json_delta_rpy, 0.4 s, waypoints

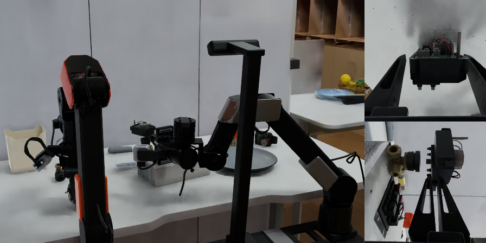R 302 100 134, 99 16 2, -2 2 100, 6. L 198 338 38, -2 0 -100, 97 -24 -2, 68. Camera -902 494 528, 89 -36 -26, -38 -93 0

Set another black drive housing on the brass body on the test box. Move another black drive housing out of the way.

{"right": {"position": {"x": -2.3, "y": -2.1, "z": -3.1}, "rotation": {"roll": 0.9, "pitch": -0.2, "yaw": 2.1}, "grip": 0.00}, "left": {"position": {"x": -0.1, "y": 1.2, "z": 53.6}, "rotation": {"roll": 0.1, "pitch": 0.1, "yaw": 0.0}, "grip": 0.73}}
